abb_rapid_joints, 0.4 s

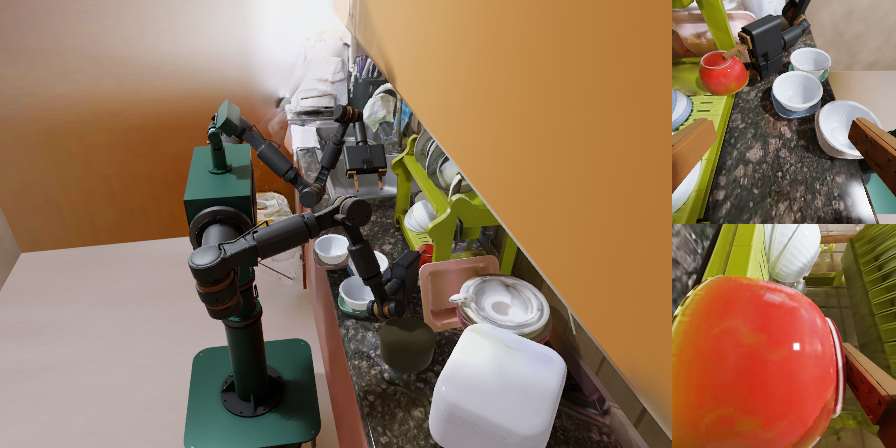R joints 8 106 67 83 -32 -89 -61, 585 -122 84, 68 73 -3, 2 3 100, 64. L joints -138 -116 91 -109 -49 126 30, 462 117 221, 1 -84 -54, -100 -1 0, 72. Camera 148 -1307 1066, 12 82 -57, 99 -14 0
T_ROB_R: MoveAbsJ [8.0,106.1,66.7,83.1,-31.7,-89.0,-60.9], vmax, fine, tool0;
T_ROB_R: g_MoveTo 64.3;
T_ROB_L: MoveAbsJ [-138.1,-115.6,90.8,-109.3,-49.4,126.5,30.1], vmax, fine, tool0;
T_ROB_L: g_MoveTo 72.0;

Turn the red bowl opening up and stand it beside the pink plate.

T_ROB_R: MoveAbsJ [11.9,106.4,67.9,86.9,-33.0,-89.2,-60.9], vmax, fine, tool0;
T_ROB_R: g_MoveTo 43.6;
